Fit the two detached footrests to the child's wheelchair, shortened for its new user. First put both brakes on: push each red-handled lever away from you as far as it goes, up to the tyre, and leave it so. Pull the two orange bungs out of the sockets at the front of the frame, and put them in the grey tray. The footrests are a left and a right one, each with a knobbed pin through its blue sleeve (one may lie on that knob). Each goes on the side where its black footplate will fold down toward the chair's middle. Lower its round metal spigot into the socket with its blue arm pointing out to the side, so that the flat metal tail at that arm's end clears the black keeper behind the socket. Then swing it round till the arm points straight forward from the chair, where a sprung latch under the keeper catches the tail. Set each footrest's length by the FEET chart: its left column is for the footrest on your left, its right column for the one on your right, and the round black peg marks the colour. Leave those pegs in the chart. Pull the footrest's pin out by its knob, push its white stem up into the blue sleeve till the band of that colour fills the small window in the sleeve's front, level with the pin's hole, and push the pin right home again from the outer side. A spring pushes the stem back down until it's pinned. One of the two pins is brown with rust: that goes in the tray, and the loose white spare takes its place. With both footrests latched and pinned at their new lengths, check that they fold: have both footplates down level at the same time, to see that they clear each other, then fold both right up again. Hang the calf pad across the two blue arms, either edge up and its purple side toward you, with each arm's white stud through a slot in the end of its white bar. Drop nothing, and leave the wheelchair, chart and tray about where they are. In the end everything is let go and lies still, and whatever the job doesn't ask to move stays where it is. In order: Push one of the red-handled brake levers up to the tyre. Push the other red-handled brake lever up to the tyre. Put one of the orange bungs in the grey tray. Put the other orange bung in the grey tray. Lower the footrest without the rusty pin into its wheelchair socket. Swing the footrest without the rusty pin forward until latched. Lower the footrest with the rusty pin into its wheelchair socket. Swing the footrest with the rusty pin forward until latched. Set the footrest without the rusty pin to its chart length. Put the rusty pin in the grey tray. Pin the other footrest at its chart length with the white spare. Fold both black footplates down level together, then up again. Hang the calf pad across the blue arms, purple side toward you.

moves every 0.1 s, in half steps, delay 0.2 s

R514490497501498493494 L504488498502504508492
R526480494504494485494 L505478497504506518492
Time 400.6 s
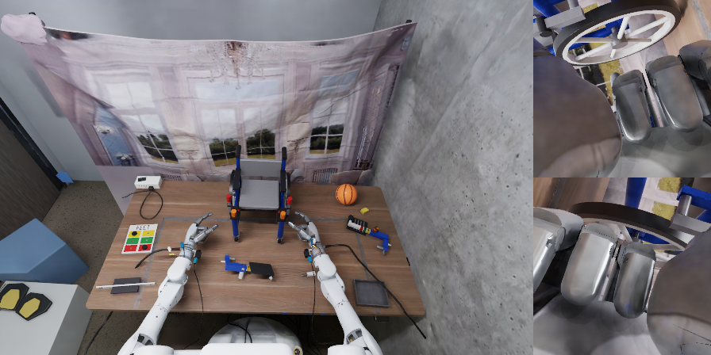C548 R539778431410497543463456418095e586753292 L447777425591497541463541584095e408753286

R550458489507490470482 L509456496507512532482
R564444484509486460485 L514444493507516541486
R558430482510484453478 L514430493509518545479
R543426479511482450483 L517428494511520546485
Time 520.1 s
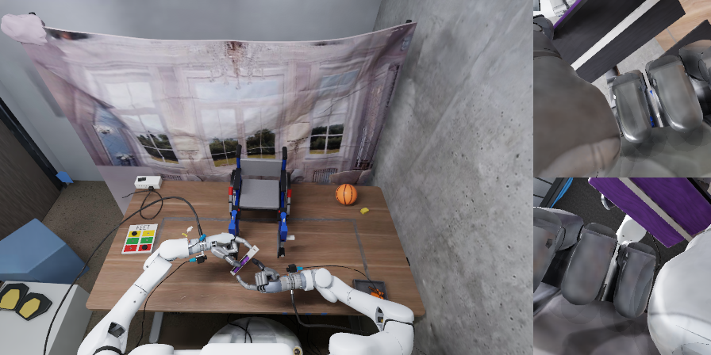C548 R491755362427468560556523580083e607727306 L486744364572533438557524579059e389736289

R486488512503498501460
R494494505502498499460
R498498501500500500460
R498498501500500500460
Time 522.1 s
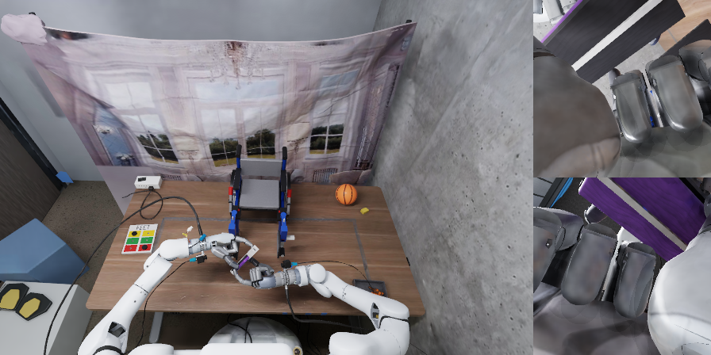C548 R485753365427467560555523580058e605728309 L486744364571533438557524578086e389736289

L442474558505494502500
R502486508496502504490 L426482581516480510492
R503474514492504511490 L419494593529468517492
R505450524486508518490 L413500599533460522489
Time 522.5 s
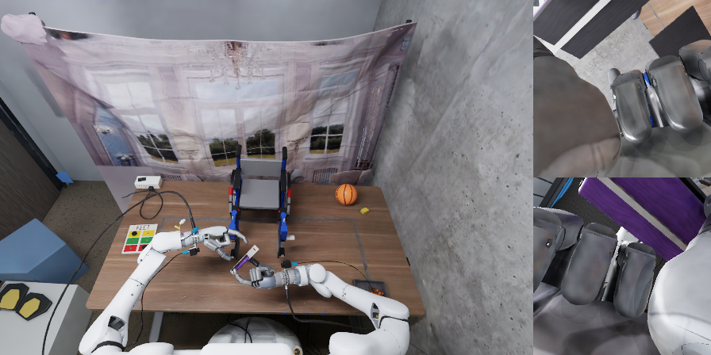C548 R486752365427467560555524580058e605728309 L477741372573535441554523581085e389734292

R507434532483512524490 L414502596535458521493
R510416547476516532490 L425506579529464519500
R511406555472518538490 L438504564523472515500
R510416557470520544490 L459504543516480510500
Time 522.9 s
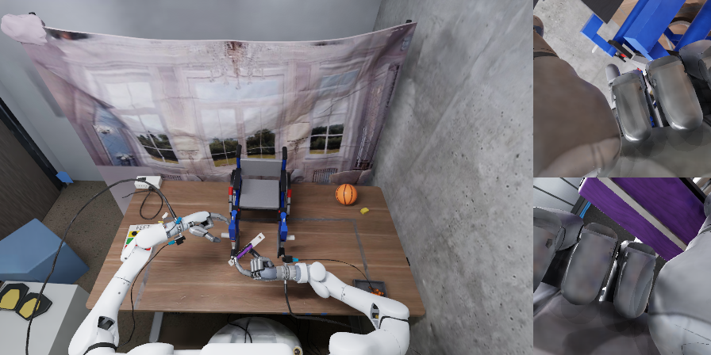C548 R487741372437465569556541572058e605728309 L461742392578556472528509596072e385730290

R510432557468520545490 L470502530511486508500
R509460558466520544490 L487502513504494504500
R510474560467522545490 L496498504
R510502560468522545490
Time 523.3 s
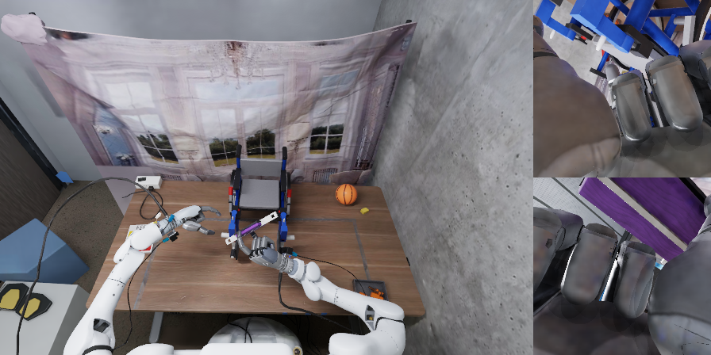C548 R490726386460466585549571551058e601732309 L453742400576564489515500599072e384729289

R511522564467522545490
R509548564466522544490
R509562563468522543490
R508570552471518537490e403566461
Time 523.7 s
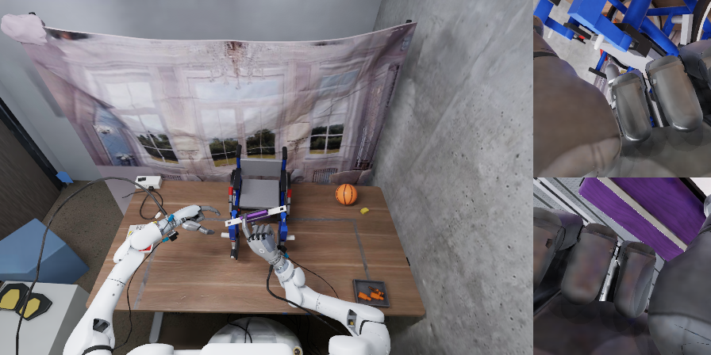C548 R493725397481477595531591528058e591742309 L453742401576564489515500599072e384728289

R507568546476516532490e407556457
R513558536482514522490
R510540524487510515490
R505518511495504507490
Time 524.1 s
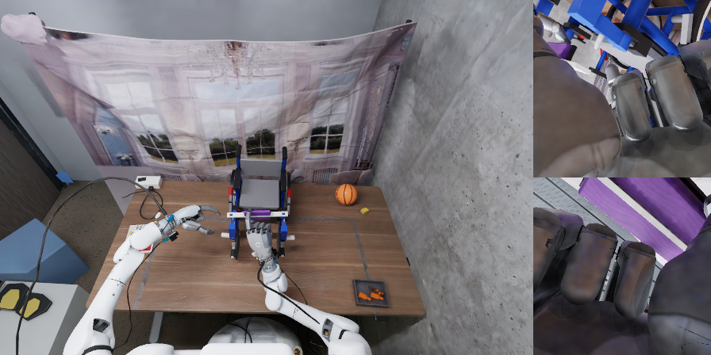C548 R494737409498495600506600506058e572754304 L453742401576564489515500599072e384728289

R502504504
Re496504491
Re496504491
R502504499
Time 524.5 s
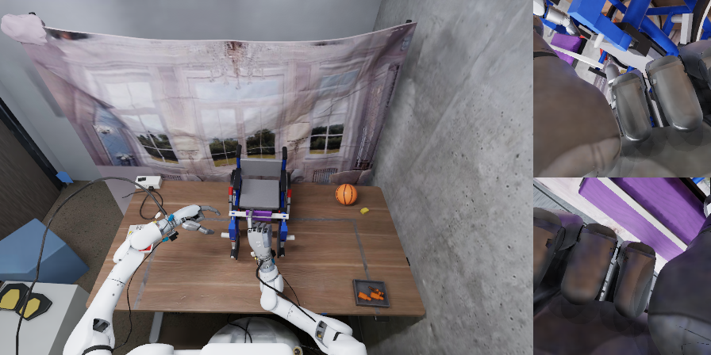C548 R495742412502500600499600500058e566756302 L453742401576564489515500599072e384728289

R502504499
hold
hold
hold
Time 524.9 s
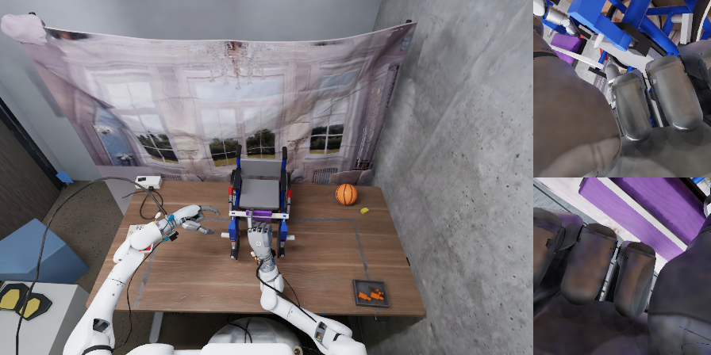C548 R495742412502500600499600500058e566756301 L453742401576564489515500599072e384728289

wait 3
R497512499
R496526497502498499490
R497536499
R500534500
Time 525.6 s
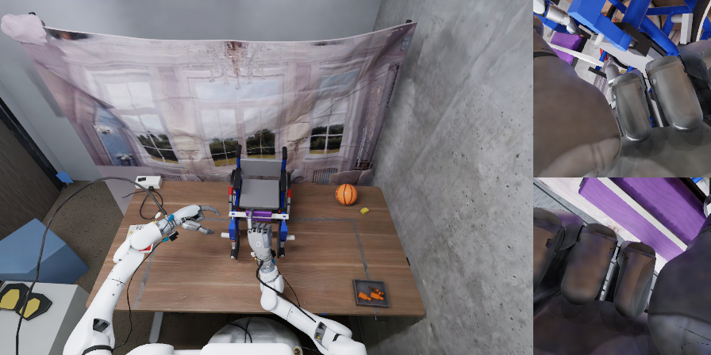C548 R495742412502499600500600501058e566756301 L453742401576564489515500599072e384728289

R500530500
R500526500e476510483
R500516500e481508485
R503510501
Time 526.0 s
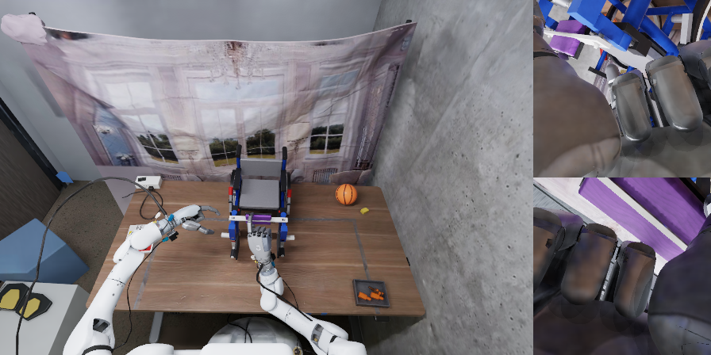C548 R495749411501499600500600501058e562757299 L453742401576564489515500599072e384728289

hold
hold
hold
R501502502500500500531
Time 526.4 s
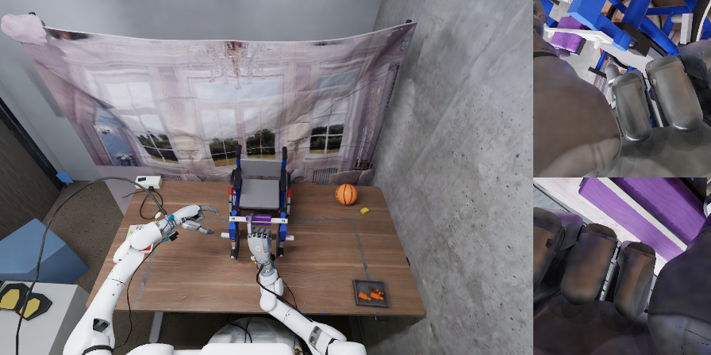C548 R495750411501499600500600501058e561758298 L453742401576564489515500599072e384728289

R500502500500500500531
R500502500500500500524
R500500500500500500505
hold
